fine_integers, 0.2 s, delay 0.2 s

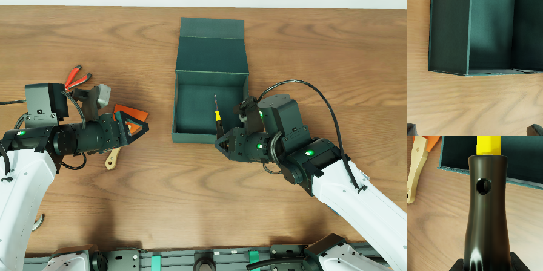R 259 -43 141, 25 65 -72, 9 -75 -65, 19. L 286 154 165, 33 -67 -66, -2 -71 71, 60. Camera 63 29 785, 32 -4 -95, -3 -100 4
25855,-4282,14103,-23982,56,-3520,1924,28625,15448,16469,23231,1368,4117,6030

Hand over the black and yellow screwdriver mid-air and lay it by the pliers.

25934,-85,12933,-22443,1244,-2659,0,30121,13362,17344,22060,514,1912,5054
